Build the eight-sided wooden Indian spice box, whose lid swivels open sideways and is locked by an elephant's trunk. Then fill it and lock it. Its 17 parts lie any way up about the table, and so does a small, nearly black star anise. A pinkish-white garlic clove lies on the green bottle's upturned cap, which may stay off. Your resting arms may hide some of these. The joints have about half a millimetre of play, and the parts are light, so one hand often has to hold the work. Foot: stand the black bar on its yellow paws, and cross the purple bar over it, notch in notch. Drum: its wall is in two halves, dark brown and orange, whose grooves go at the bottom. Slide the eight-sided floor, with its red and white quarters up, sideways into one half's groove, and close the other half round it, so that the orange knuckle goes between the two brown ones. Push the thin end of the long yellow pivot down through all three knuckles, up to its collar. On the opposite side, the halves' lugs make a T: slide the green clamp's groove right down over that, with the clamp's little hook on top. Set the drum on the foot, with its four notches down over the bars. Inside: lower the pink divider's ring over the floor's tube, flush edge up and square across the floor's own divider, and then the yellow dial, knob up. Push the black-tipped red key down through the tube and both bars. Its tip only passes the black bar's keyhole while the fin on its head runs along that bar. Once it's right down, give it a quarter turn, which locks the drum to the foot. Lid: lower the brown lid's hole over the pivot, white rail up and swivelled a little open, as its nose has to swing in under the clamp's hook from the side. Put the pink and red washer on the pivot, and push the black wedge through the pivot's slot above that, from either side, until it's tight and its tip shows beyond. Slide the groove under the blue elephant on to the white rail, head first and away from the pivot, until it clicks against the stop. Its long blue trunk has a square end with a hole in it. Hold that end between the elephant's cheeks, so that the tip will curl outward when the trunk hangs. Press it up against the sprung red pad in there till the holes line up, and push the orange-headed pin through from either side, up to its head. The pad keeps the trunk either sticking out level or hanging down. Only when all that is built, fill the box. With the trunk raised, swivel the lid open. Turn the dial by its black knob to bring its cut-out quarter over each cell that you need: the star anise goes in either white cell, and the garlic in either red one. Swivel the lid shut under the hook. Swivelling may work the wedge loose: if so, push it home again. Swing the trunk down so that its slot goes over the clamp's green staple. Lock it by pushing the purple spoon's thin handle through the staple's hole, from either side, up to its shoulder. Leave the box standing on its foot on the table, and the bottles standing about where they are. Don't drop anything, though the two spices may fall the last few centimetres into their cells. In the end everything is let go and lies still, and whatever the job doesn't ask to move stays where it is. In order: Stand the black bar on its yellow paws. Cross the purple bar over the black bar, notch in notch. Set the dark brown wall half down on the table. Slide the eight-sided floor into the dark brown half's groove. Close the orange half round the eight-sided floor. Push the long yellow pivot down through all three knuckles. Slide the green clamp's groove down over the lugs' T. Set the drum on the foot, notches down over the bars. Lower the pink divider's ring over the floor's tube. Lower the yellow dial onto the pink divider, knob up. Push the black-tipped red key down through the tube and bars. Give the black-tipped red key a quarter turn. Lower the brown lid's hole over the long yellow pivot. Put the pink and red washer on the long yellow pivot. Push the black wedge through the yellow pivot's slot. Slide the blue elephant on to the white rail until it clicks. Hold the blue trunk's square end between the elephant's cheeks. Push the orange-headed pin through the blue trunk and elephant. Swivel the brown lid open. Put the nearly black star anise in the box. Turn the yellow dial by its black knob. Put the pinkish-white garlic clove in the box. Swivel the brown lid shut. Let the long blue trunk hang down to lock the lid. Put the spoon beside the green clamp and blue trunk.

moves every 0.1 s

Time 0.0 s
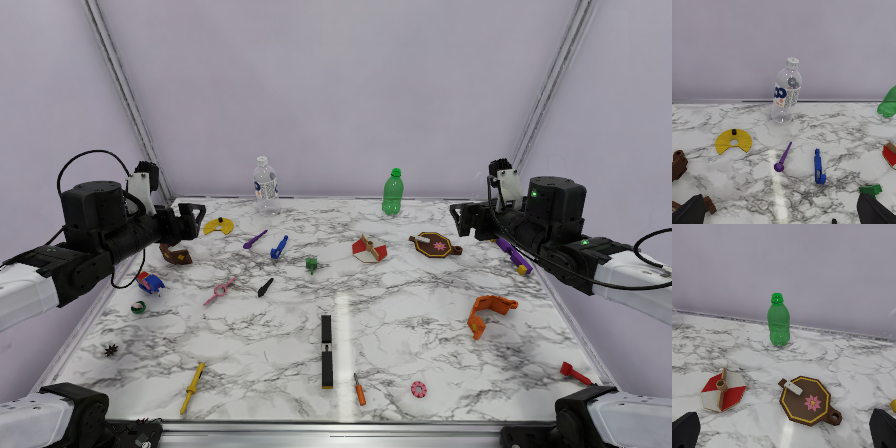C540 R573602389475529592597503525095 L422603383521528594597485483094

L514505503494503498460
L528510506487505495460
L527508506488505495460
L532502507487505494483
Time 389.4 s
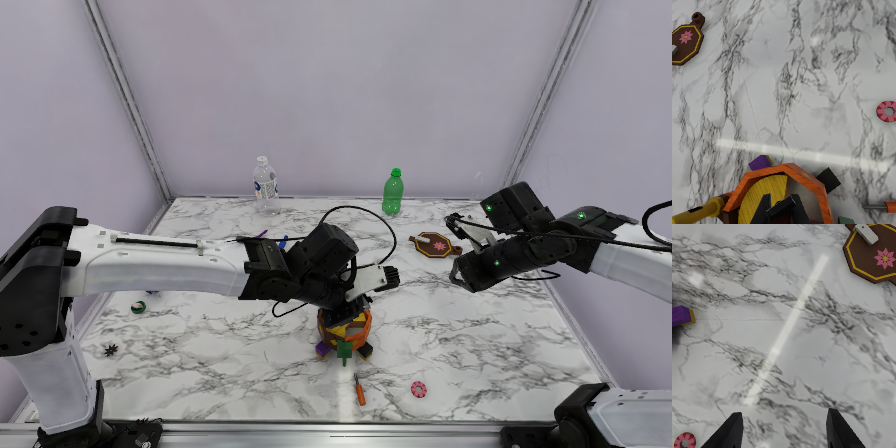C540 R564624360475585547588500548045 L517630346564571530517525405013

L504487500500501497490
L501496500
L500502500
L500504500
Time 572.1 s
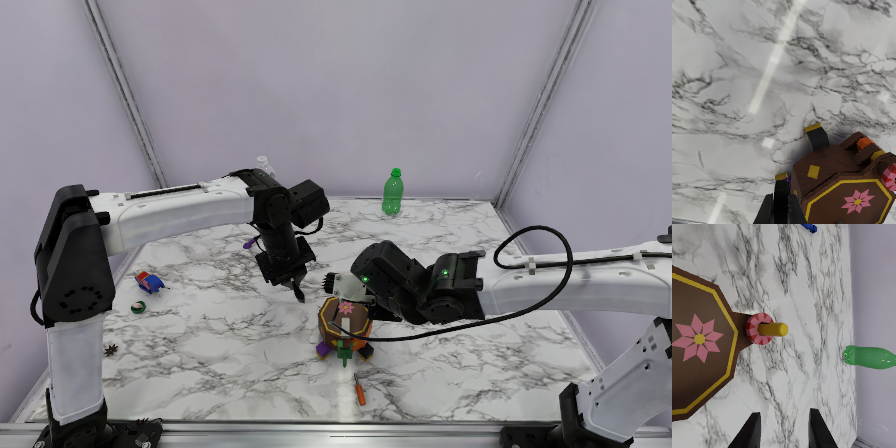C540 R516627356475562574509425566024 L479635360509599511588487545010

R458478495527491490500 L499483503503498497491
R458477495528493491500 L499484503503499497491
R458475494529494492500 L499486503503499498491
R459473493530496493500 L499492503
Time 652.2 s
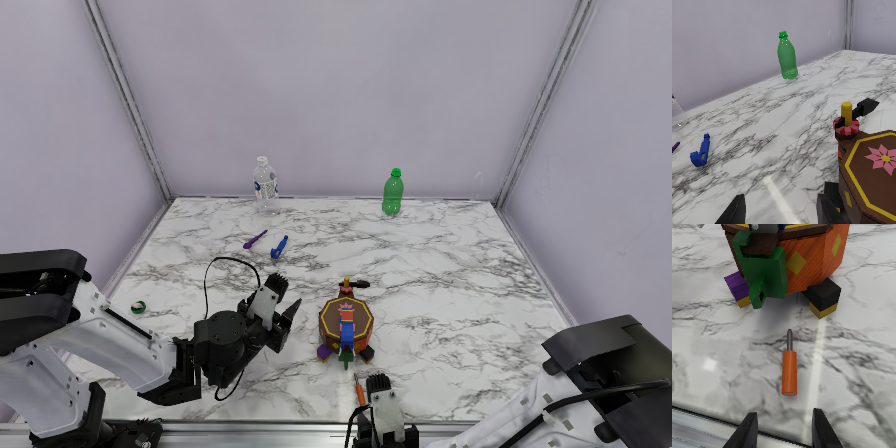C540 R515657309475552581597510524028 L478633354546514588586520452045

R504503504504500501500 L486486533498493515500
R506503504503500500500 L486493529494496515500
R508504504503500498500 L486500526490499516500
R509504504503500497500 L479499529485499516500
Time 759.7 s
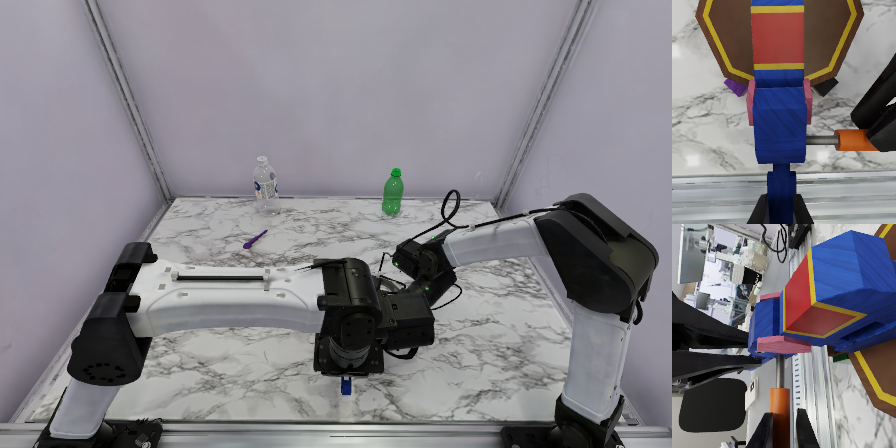C540 R518638330426528439500591541010 L506637319499596527600501497016

L500501503
L500501503
L500501503
L500501503
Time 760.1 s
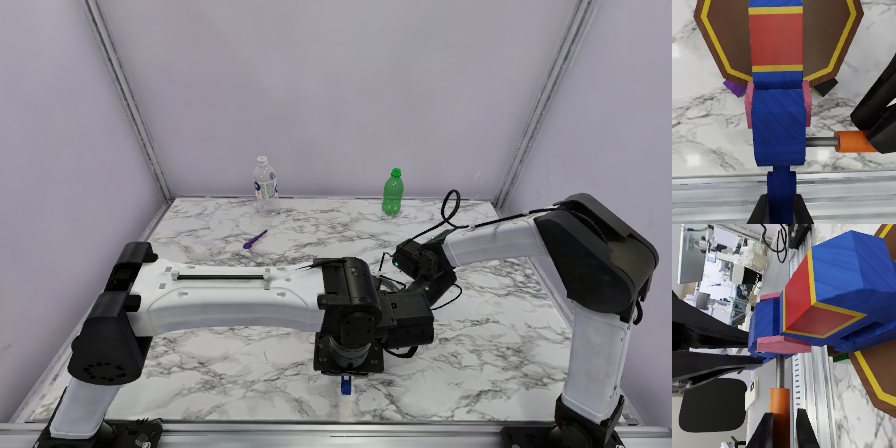C540 R518638330426528439500591541010 L506637320500596526600501497016

L500500503
hold
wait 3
R498500500 L500500500
R497500499 L501500499501501500490
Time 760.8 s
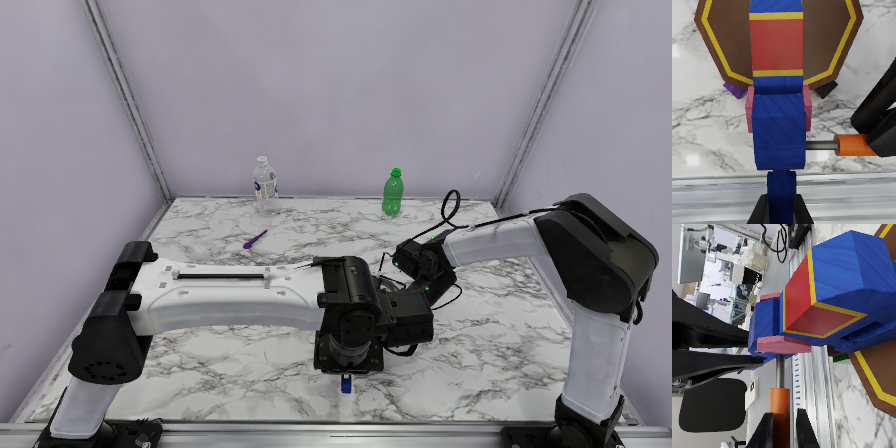C540 R518638330426528439500591541010 L506637320500596526600501497016

R496500499
R495500500 L502500499502501500490
R495500501 L502499499
R494500501 L502499499503501500490
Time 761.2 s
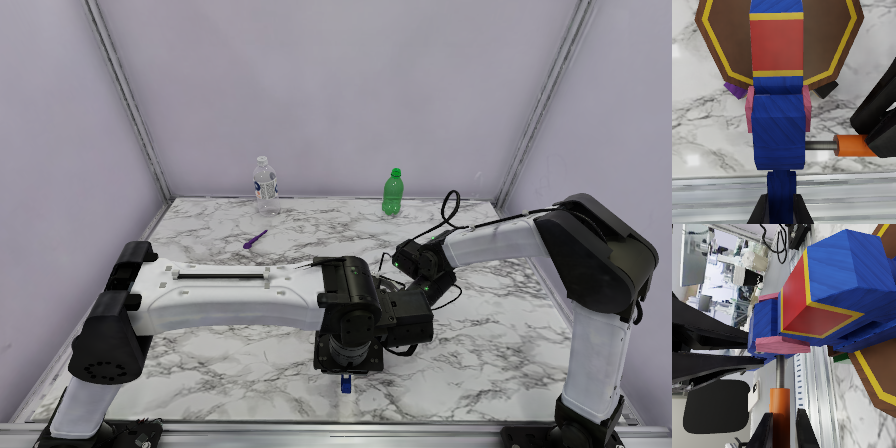C540 R518638330426527439501592540010 L506637320499596526600501497016

R493500501 L503499499503500500490
R493500501 L503499499504500500490
R494500501 L503499499504500499490
R495500501 L503499499
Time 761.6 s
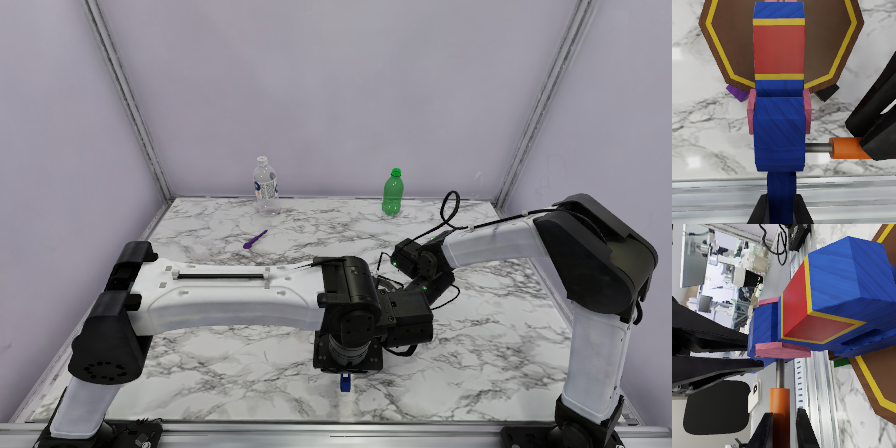C540 R517638331426527439501592539010 L506637321499596528600502497016

R496500500 L503499500
R496500500 L503499500
R496500500 L503500500
R497500500 L504500500
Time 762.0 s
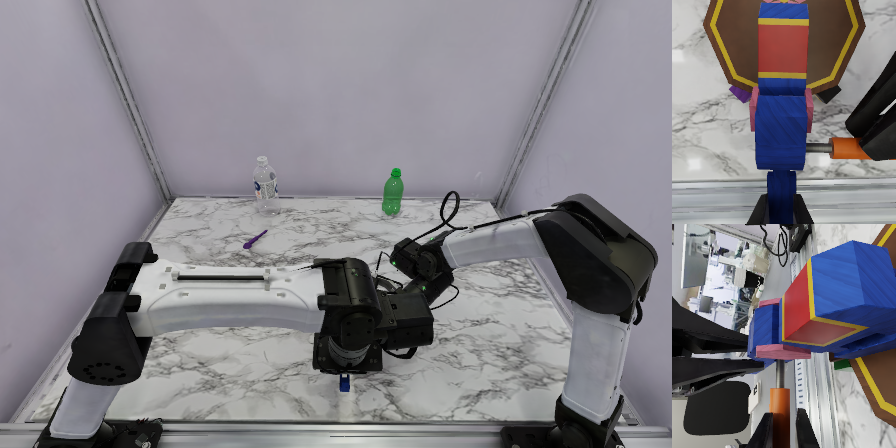C540 R517638331425527439501592539010 L505637321498596530600503498016

R498500500 L505499500
L505499500
L505499500
L505499500
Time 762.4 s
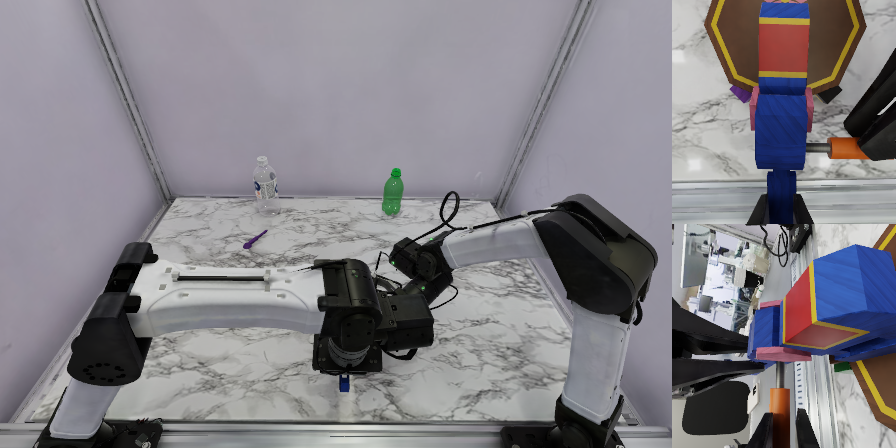C540 R517638331425527439500592540010 L505637321498595530600503498016

L505499500
L505499500
L505499500
L505499500
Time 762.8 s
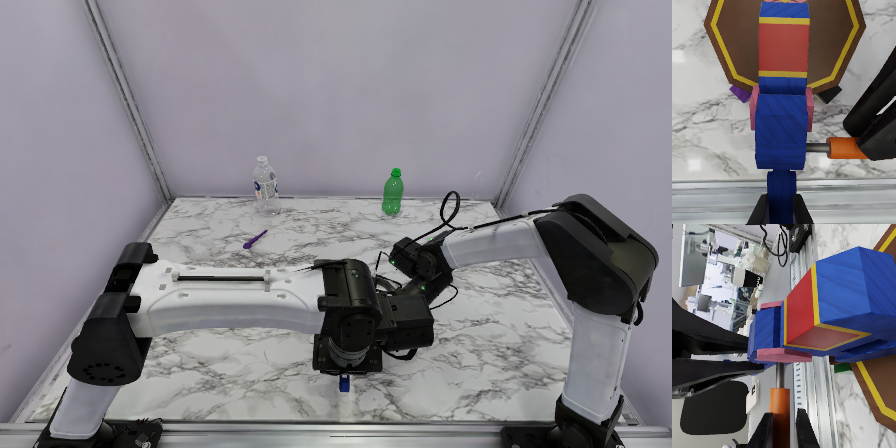C540 R516638331426527439500591541010 L505637321498595530600503498016

L504499500
L504499500
R499501500 L505499500
R498501500 L505498500500501499490
R497501500 L506497500
R497501500 L505497500
R497500501 L500495500
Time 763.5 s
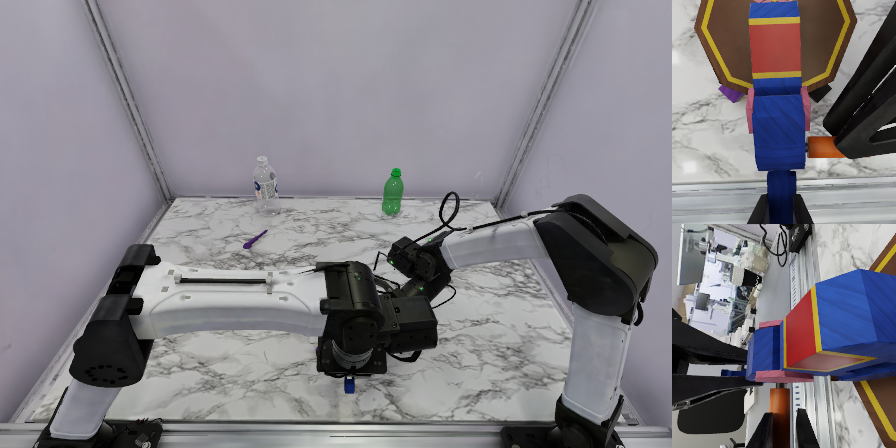C540 R516638330426528439500591542010 L507637320500595530600501497016

R497500501 L500495501
R498500501 L500494501
L500495501
L500495501
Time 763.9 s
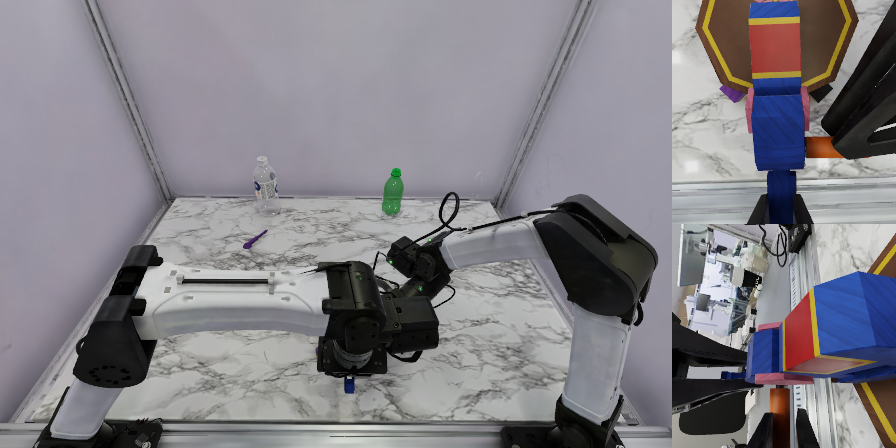C540 R515638330426528439501591541010 L507637320499595530600501497016

L500495501
L500495501
L500495501
L500495501
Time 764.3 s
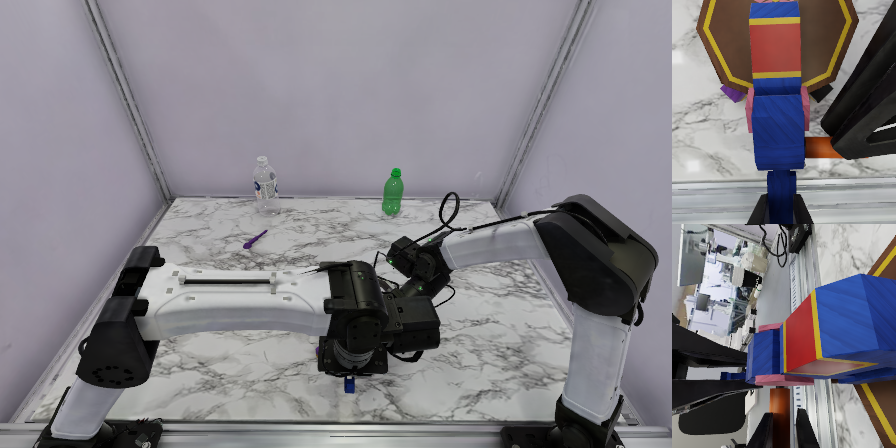C540 R515638330426528439500591541010 L508637320499595530600502497016

L500495501
L499496500
L499497500
R500502501 L499497500
R500502501 L499497500
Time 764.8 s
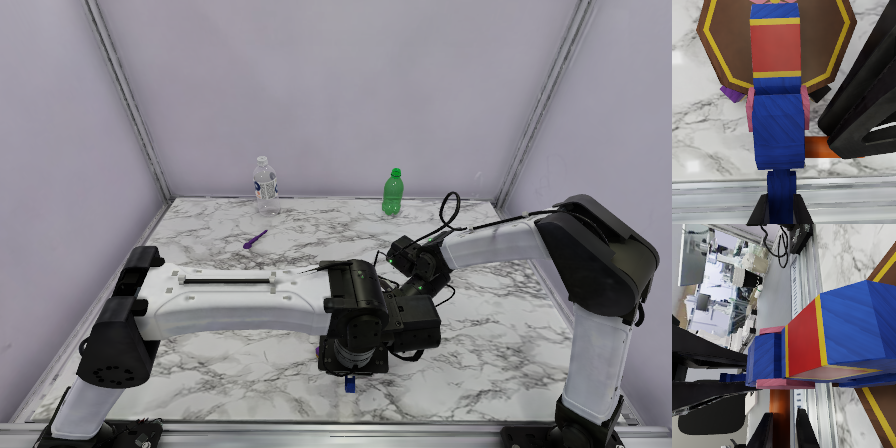C540 R515637331426528439500591541010 L508636320499595530600502497016

R500502501 L499497499
R500502501 L499498499
R500502501 L499498499
R500502501 L499498500
R500502501 L499498500
R500502500 L499498499
R500502501 L499498499
R500502501 L499498499
R500502500500500499520 L499498500499500500520
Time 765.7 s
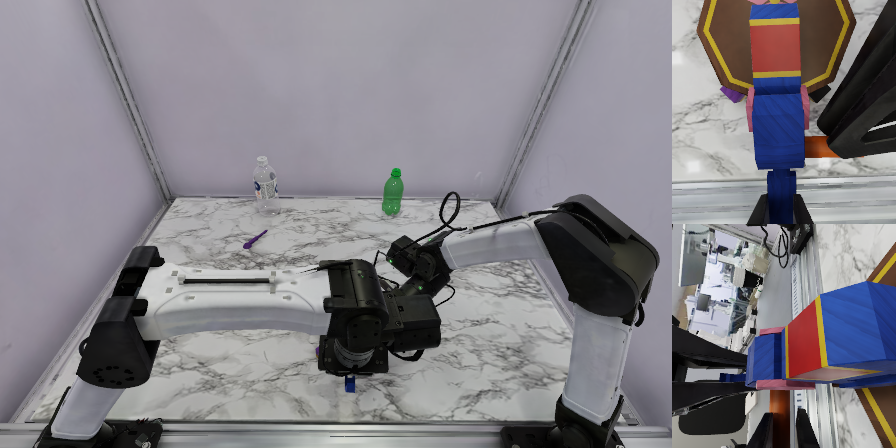C540 R515638331426528439500591542011 L508636320499595530600502497017

R500502501500500499520 L499498500499500500520
R499500501499500501517 L498499499499500500517
R499492500498500504500 L487512495498500507500
R499491500498500504500 L482523494497499511500
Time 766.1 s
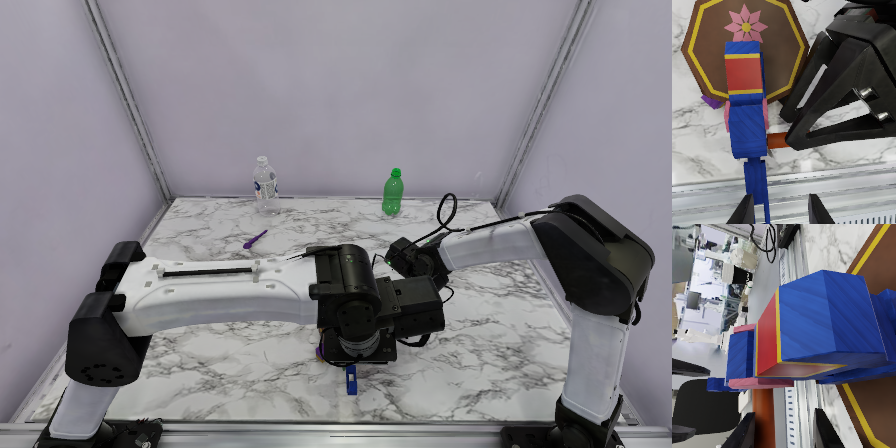C540 R515640331427532440504590543029 L512629321510594533599491496034

R499491500498500504500 L482527495496499512500
R499491500498500504500 L484524496497499511500
R500491501498500504500 L489517498497499508500
R500491501498500504500 L494512498498499505500
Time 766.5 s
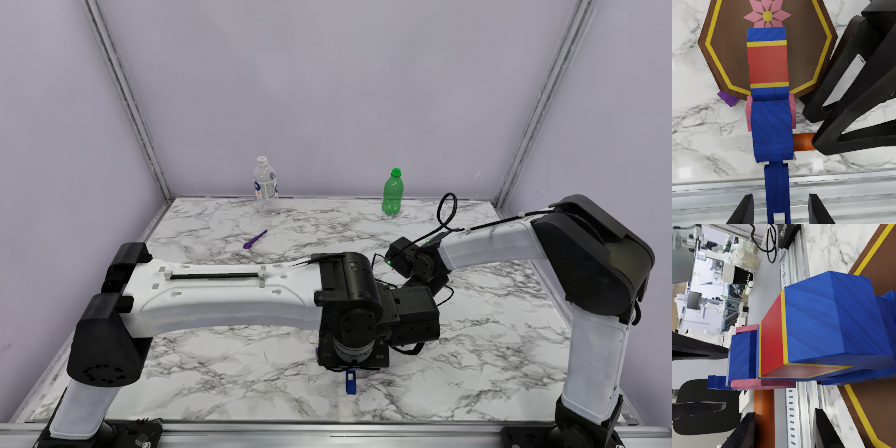C540 R515640331427532439504590543029 L508633321503595532600498496035

R505490504498500504500 L497506497498499504500
R509488507498500504500 L498500494498500502500
R508488507498500504500 L500499494
R509488506498500504500 L502494495
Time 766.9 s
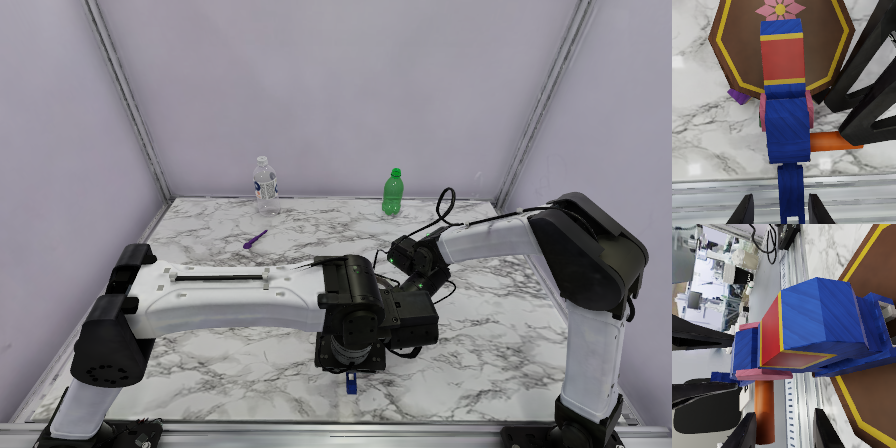C540 R517639333427532439504590543029 L506634321499595531600502496035

R509489503498500503500 L504492496
R509489504498500503500 L505490495
R509489505498501503500 L506490495
R509489506498501503500 L505491495
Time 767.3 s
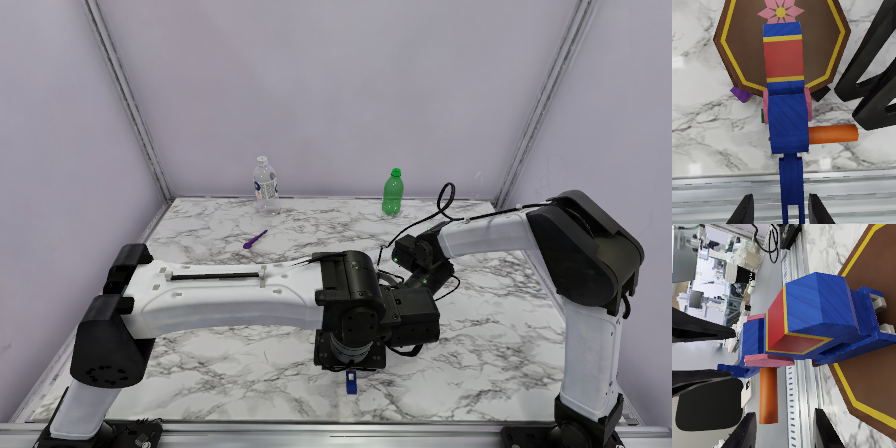C540 R519638334427532439503590543029 L507632320499595531600502496035

R509490504498500503500 L505492495
R507491504498500503500 L504494496
R505492502499500503500 L504497496
R504493500 L504498497
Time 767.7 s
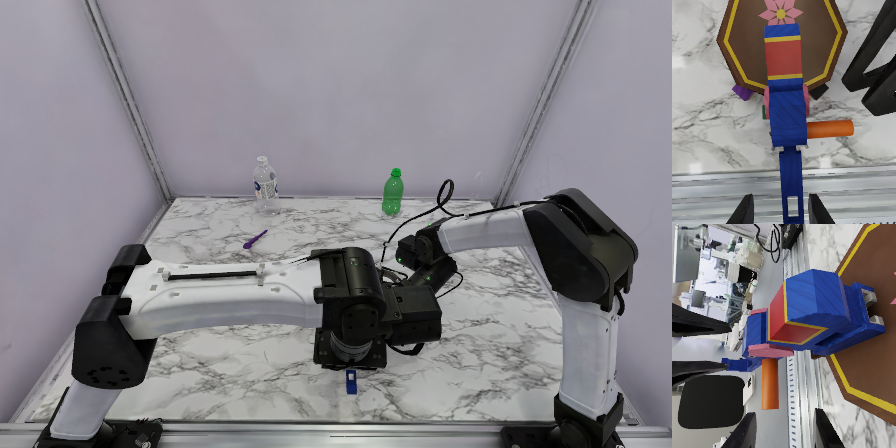C540 R521637336428531438502591542029 L506630320499595531600502496035

R502493500 L505499497
R501493500 L505499497
R501493501 L506499497
R501493501 L505499497
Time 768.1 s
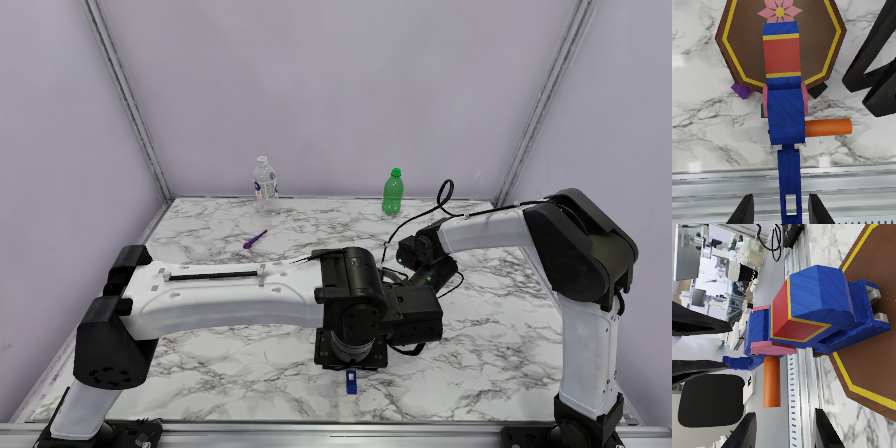C540 R521637335428531438502591542029 L507630319500595531600502496035

R501493501 L504499498
R500494501
R499494501
R499495500
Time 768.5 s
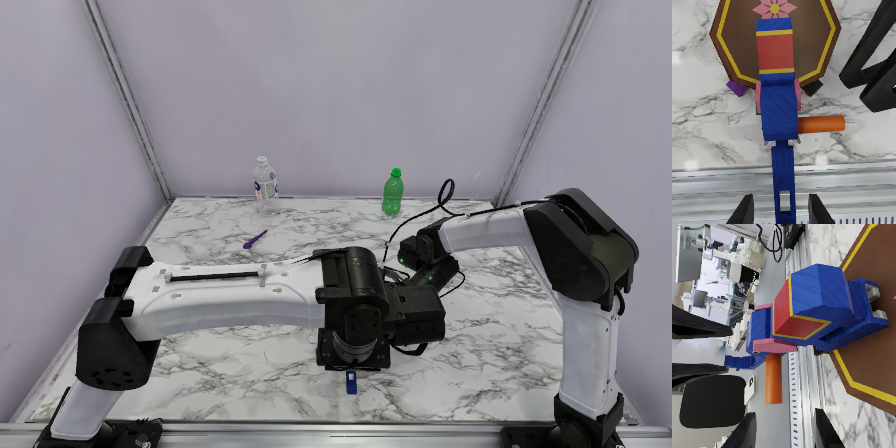C540 R522637335427530438502591542029 L508630319501595530600501497035

R499495500
R499496500
R499497500
R500498500
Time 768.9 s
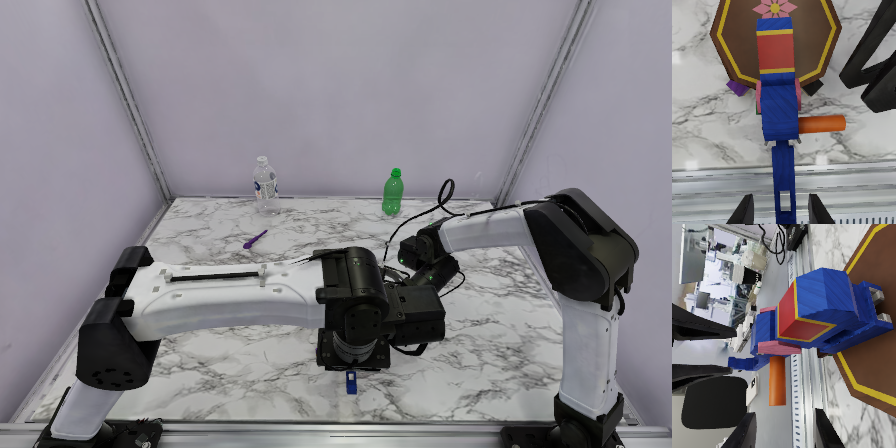C540 R521636335427529438501591541029 L508630319500595530600501497035

hold
hold
hold
hold
hold
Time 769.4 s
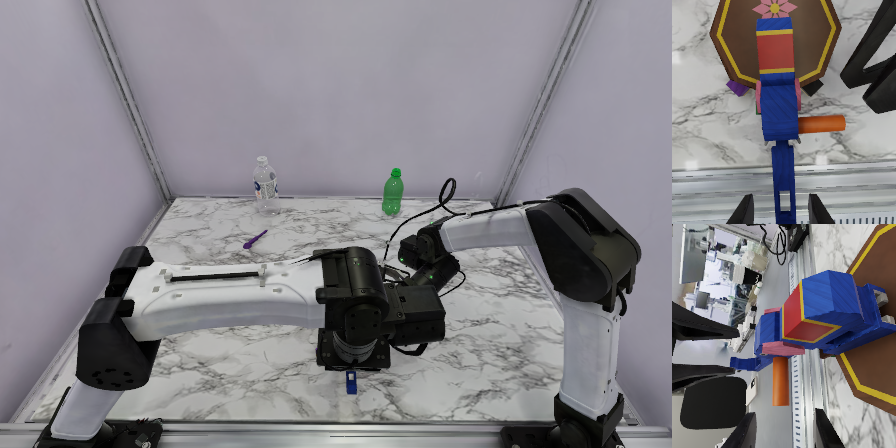C540 R521636335426529439500591542029 L508630319500595530600501497035

hold
hold
R507501502504501495500 L492488505499496495472
R514501503508502490500 L485476509498493490472
R516502503510502488500 L483471509498492489484
